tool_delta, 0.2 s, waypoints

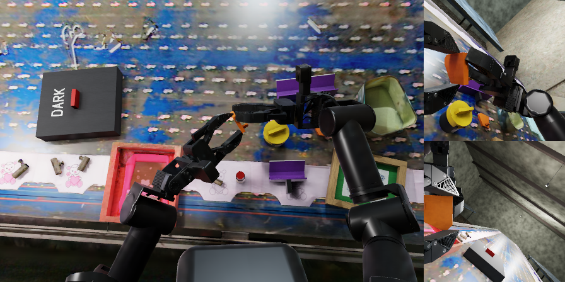R 3 797 320, -99 -12 -7, -14 78 61, 59. L -3 811 294, 68 24 70, 46 60 -65, 53. Camera 1015, -8 95 29, 100 8 0

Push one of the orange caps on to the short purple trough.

R500500500500500500466 L500500500500500500459
